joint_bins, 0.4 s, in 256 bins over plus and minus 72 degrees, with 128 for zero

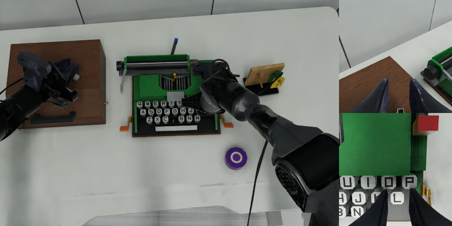R joints 29 115 -76 -9 46 34, 382 -141 62, 21 -1 -98, -3 -100 0, 20. L joints 3 107 -54 60 -40 -37, 469 193 163, 75 -54 -37, -59 -81 0, 20. Camera 23 -17 946, 37 -2 -93, -7 -100 0

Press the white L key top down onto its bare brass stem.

128 128 128 128 127 128 47 126 128 131 119 129 135 53
